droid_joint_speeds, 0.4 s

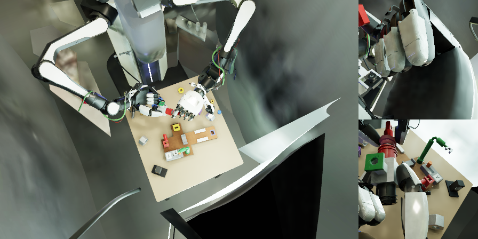R joints -43 -49 48 -95 44 -120, 336 -43 120, 76 39 -51, 63 -62 46, 31, tips 43 101 66, 46 45 72, 22 75 5, 35 74 -9, 46 75 -28. L joints 36 -57 51 13 -42 45, 378 8 135, -39 -76 -52, 63 -63 46, 24, tips 39 -99 72, 39 -47 74, 22 -73 14, 36 -74 -2, 51 -73 -16. Camera 766 -135 1452, -26 10 -96, 37 93 0

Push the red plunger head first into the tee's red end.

[0.00, 0.00, 0.00, 0.00, 0.00, 0.00, 0.84, 0.000, 0.000, 0.000, 0.000, 0.000, 0.000, 0.000, 0.000, 0.000, 0.000, 0.000, 0.000, 0.000, 0.000, 0.000, 0.05, -0.03, -0.01, -0.04, -0.10, 0.09, 0.86, 0.000, 0.000, 0.000, 0.000, 0.000, 0.000, 0.000, 0.000, 0.000, 0.000, 0.000, 0.000, 0.000, 0.000, 0.000]
